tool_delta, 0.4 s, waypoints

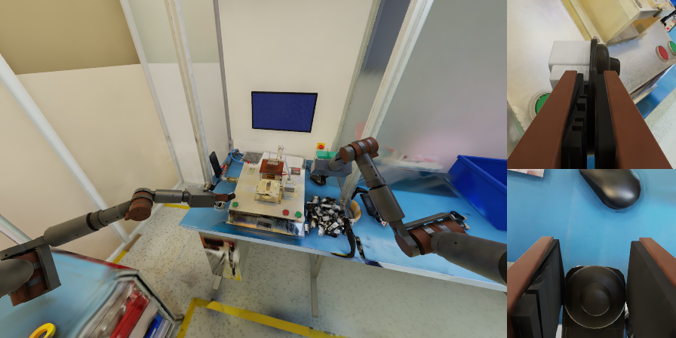R 332 500 675, 11 76 64, 98 2 -20, 24. L -129 495 519, 85 38 36, 50 -42 -76, 3. Base. Head 0 34. Camera 684, -1 57 82, 100 2 0

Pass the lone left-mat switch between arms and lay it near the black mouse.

R503508608510498496476 L530560553480489480497
